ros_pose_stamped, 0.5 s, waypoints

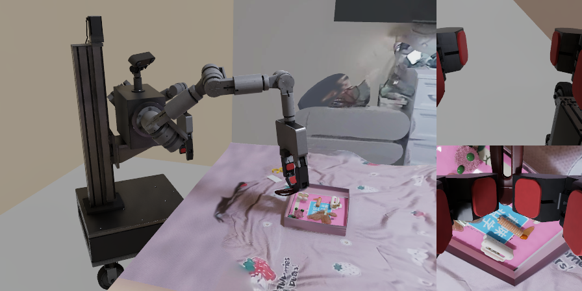R 534 -729 87, 13 -7 -99, 11 99 -5, 2. L 465 425 -160, 2 -1 -100, -3 -100 1, 106. Base. Head -52 38. Camera -406 -2050 859, 38 86 -34, 91 -41 0
right_pose: {position: {x: 0.5337, y: -0.7293, z: 0.0875}, orientation: {x: 0.053, y: 0.996, z: -0.029, w: 0.067}}
right_gripper: {position: 0.0025}
left_pose: {position: {x: 0.4649, y: 0.4245, z: -0.1599}, orientation: {x: 1.000, y: -0.014, z: 0.010, w: 0.007}}
left_gripper: {position: 0.1060}
base: {forward: 0.0000, left: 0.0000, turn_left: 0.000}
head: {pan: -0.909, tilt: 0.662}

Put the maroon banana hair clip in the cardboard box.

right_pose: {position: {x: 0.5885, y: -0.7839, z: 0.0949}, orientation: {x: 0.336, y: 0.931, z: -0.041, w: 0.135}}
right_gripper: {position: 0.0000}
left_pose: {position: {x: 0.4647, y: 0.4243, z: -0.1602}, orientation: {x: 1.000, y: -0.014, z: 0.010, w: 0.008}}
head: {pan: -0.907, tilt: 0.662}
